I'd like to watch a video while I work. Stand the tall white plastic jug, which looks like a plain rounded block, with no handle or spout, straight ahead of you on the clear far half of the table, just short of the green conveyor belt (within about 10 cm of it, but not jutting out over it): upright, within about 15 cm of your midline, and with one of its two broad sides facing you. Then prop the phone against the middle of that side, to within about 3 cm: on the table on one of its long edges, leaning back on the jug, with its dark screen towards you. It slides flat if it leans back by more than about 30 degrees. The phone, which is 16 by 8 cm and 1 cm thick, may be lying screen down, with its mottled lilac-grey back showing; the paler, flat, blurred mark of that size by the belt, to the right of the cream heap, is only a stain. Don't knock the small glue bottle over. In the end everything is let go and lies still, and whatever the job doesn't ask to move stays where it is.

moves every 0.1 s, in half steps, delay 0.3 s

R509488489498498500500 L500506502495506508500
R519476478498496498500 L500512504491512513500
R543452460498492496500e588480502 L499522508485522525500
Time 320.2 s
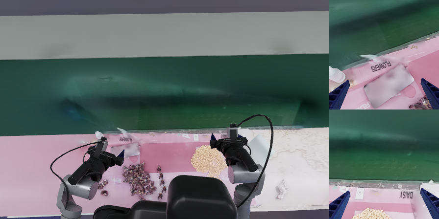C564 R575757347493556583600500508104e578755242 L442763333529559575593500464104e414735219

R555440444495486493500e619466499 L501530510480530532500
R580436434493486489500 L501532512476536536500
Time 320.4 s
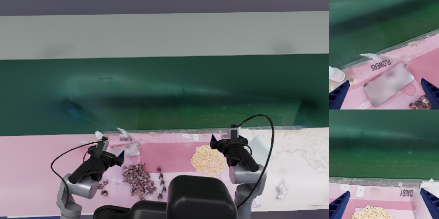C564 R576756346492557582600501510104e580755242 L443763333529562573592502462104e412734221

R582438435495484491500 L500534514474540535500
R596452436495484491500e601444457 L498534514474542533500
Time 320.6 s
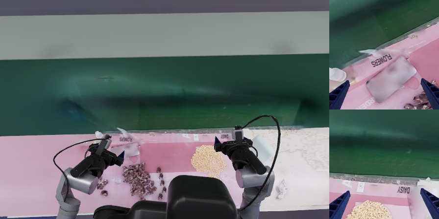C564 R579752341488559580599500514104e588753242 L443766334529569567588508454104e407732228

R602464437493484491500e600436437 L498534514474542531500
R612482436491484493500 L496534514473544527500
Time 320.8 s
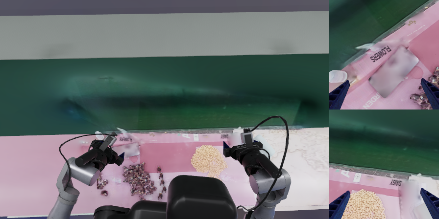C564 R586746334485561577598498521104e599749241 L443770335528578556580514441104e402727238

R609490440492482495500 L496534514473544525500
R607500443492486495500e546446435 L494532515473542521500
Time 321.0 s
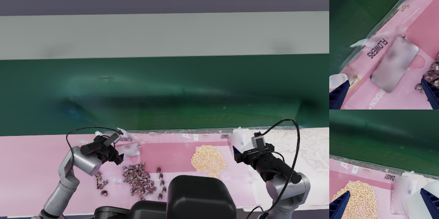C564 R595741327481563575596495529104e609743237 L443773336526586544568516428104e399723249

R602504447492486495500e544440434 L497530512474542517500
R587510455492490497500 L495524511478534514500
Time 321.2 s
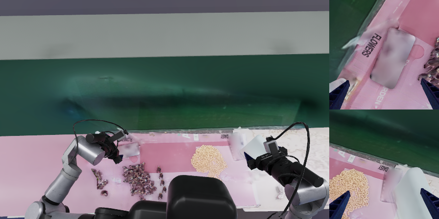C564 R605739321477566572593493536104e616738231 L443777337524592531553514416104e399720260

R570508466494492499500 L501520510483526508500
R543504477496494500500e518464468 L506514505488518503500
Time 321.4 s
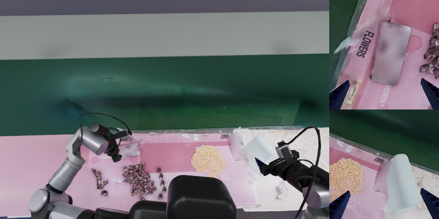C564 R615739315474568569590492543104e620733225 L443781338521596518538509408104e401718269

R528502485e516460464 L504510502492510503500
R515506492 L506506501496504502500e502488514
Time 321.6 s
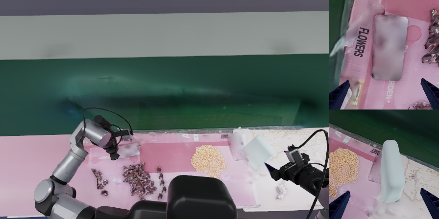C564 R624740311472570566588492546104e623728221 L442783339518598509526504404104e404717275

R504504496 L506502501e497488506
L494498499
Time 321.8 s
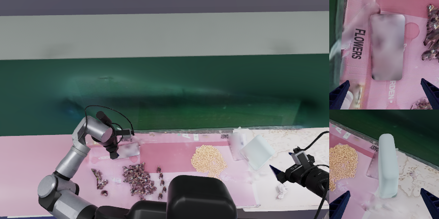C564 R627740309471570565587492548104e624725219 L442784340517598505521501402104e406717278

L494498501
L494498501
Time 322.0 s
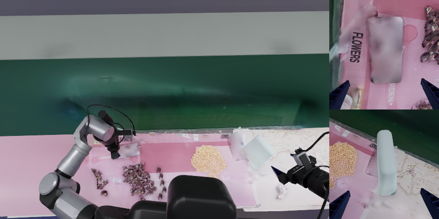C564 R629740308471571565588492548104e625723217 L444785340517598503519500402104e406717280

L496500500
hold
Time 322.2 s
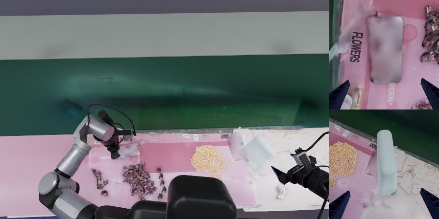C564 R629740308471571565588492548104e625723217 L443785340517598503519500402104e406716280

hold
hold
hold
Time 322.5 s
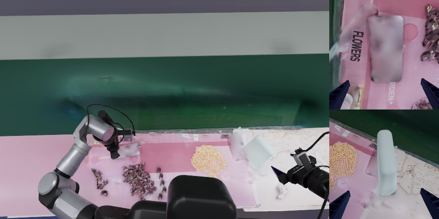C564 R629740308471571565588492548104e625723217 L443784340517599503519500402104e406716280

R497512512500496500487 L504514500
R493526523500496500487 L506526501
R489548543500496500480e501502508 L516552500498502498500
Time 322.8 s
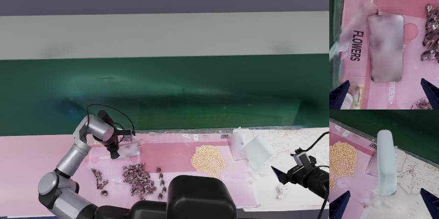C564 R629740308471571565587492548104e625723217 L443784340517599503519500402104e406716280

R482562556502494500487e500508518 L528572497
R478570556498496502493 L527576495
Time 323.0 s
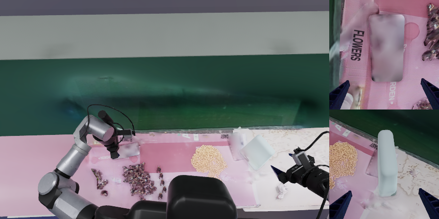C564 R628742310470571564587492549095e625723218 L442786340516599504520501402104e406716280

R474564555 L525570497
R475552545 L523556496
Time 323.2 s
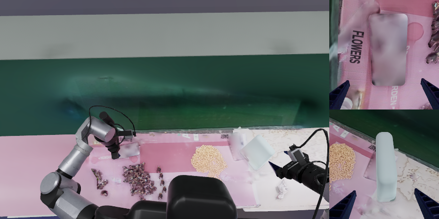C564 R627747315469570564586491550083e625724219 L443791341516599504519501402104e407718280

R478542536 L521546496
R487526525 L516530498e507502507
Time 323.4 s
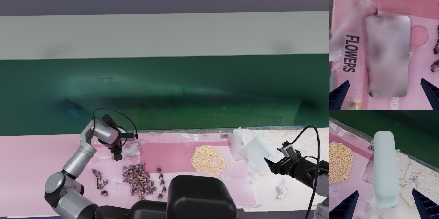C564 R625754321468571563585492551080e624726222 L445798341516599504519500402104e409722280

R492516517 L514520498e503496506
R497506510 L504506502
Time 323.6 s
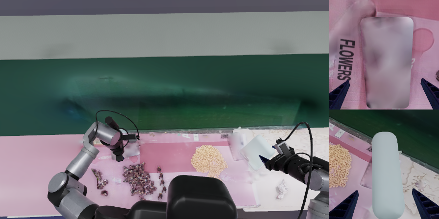C564 R622759325468571563585492552080e624728224 L446803340516599503519500402104e411724280

R500502504
hold
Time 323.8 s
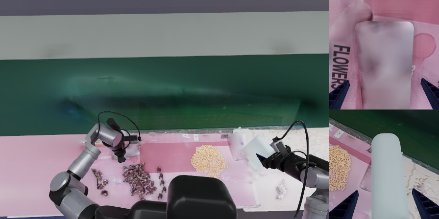C564 R621761327468571563585493552080e623729226 L448806340517598503519499402104e412725280

hold
hold
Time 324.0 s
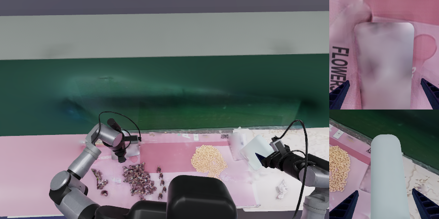C564 R621762328468571563585493552080e623729226 L448807340517598503519499402104e412724281

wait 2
L500504500
L500506500
L500510498
L504510498
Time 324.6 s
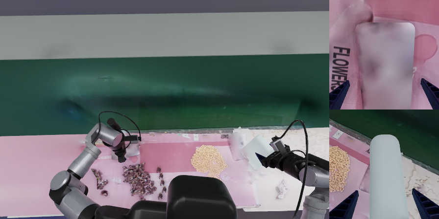C564 R621762328468571563585493552080e623729226 L448807340517598503519499402104e412724281

L504512496
L508512497
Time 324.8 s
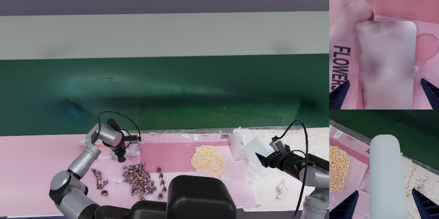C564 R621762328468571563585493552080e623729226 L448807341517598503519500402104e412724281

L511514495e500496504
L511514495e499494506
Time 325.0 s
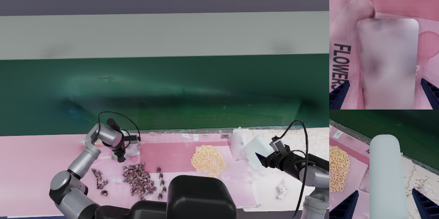C564 R621762328468571563585493552080e623729226 L447808341517599503519500402104e412724281

L500500500500500500500
L500500500500500500500
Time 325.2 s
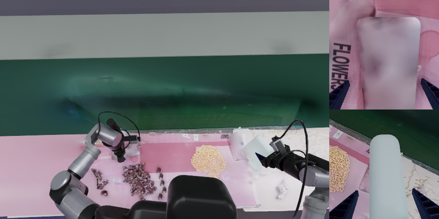C564 R621762328468571563585493552080e623729226 L447808341516599503519500402104e412724281

hold
L506502499
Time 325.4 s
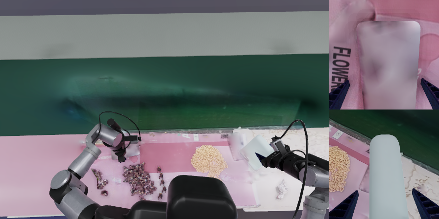C564 R621762328468571563585493552080e623729226 L448809341517598504519500402104e412724281

R500500500500500500460 L504502496500500500460
R500500500500500500460 L504500496500500500460
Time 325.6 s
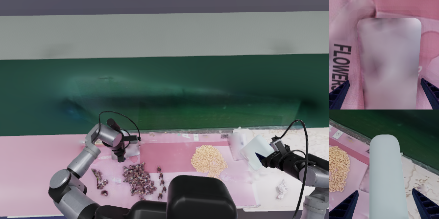C564 R621762328468571563585493552080e623729226 L447809341517599504519500402104e412723282

R500500500500500500460 L504500498500500498465
R500500500500500500474 L502500500500500498480
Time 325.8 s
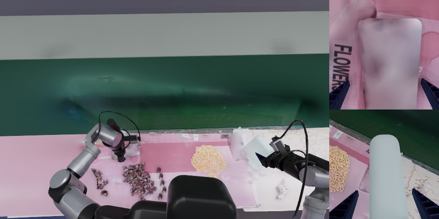C564 R621762328468571563585493552073e623729226 L447809341517598504519501402097e412723282

R498500500500500500479 L502500500500500500480
R498500500500500500479 L502500500500500500480
